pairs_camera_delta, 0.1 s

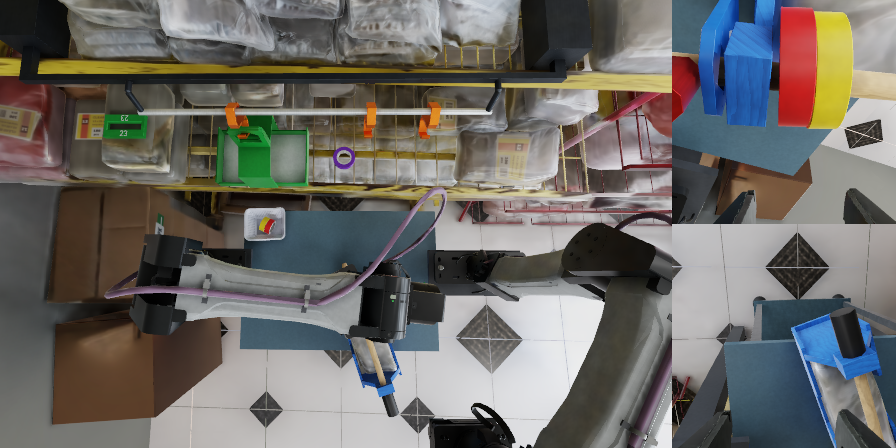R 170 319 508, -7 30 95, -100 -3 -7, 43. L 5 145 613, -21 27 94, 46 88 -15, 35. Camera 775, -2 -13 -99

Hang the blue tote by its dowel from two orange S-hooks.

R: position x=-3 y=+3 z=-8 rotation rx=-0.9 ry=-1.4 rz=+0.6 grip=+2 | L: position x=+20 y=+4 z=-4 rotation rx=+10.9 ry=+16.5 rz=+23.6 grip=+1
